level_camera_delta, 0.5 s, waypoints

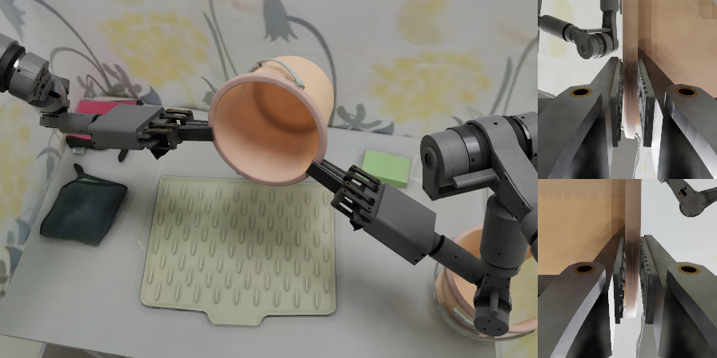R 78 621 377, -84 -27 48, -35 -40 -85, 9. L -102 620 449, 93 -26 -25, 34 39 85, 9. Camera 941, 0 87 50, 100 0 0

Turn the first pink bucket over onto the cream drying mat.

R474499462598500460491 L475502462599501461491
